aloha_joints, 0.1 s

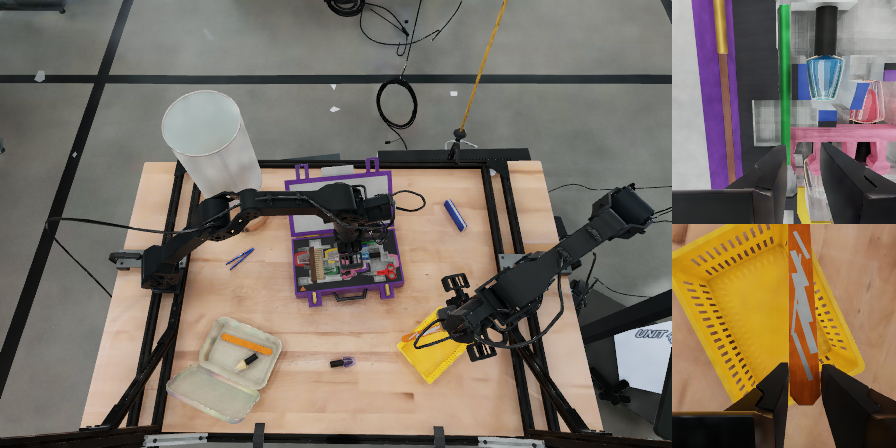R joints 34 73 50 -54 4 19, -125 -248 126, -6 23 -97, 97 25 0, 15. L joints 12 137 119 -67 0 5, 88 -18 71, 1 -9 -100, -99 -11 0, 16. Camera -299 4 1055, 41 1 -91, 1 -100 -1
[0.210, 2.395, 2.075, -1.165, -0.006, 0.084, 0.20, 0.600, 1.267, 0.876, -0.936, 0.064, 0.331, 0.19]

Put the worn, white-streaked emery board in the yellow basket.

[0.216, 2.439, 2.152, -1.208, -0.009, 0.090, 0.20, 0.617, 1.260, 0.866, -0.941, 0.062, 0.337, 0.00]
